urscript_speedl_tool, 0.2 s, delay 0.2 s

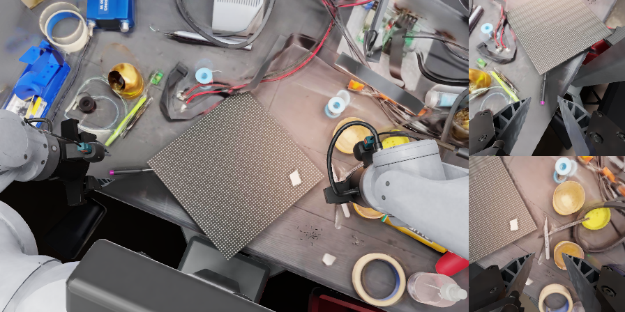R 213 785 116, -1 99 12, 98 -1 21, 44. L -234 788 155, 38 92 9, 17 2 -99, 45. Camera 874, 0 98 22, 100 0 0

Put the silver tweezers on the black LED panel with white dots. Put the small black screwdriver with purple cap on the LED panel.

speedl(in_tool([0.000, -0.001, 0.019, 0.06, -0.19, -0.10]), a=5) # right
rq_move(111) # right
speedl(in_tool([-0.001, 0.002, 0.020, -0.11, -0.14, 0.13]), a=5) # left
rq_move(110) # left
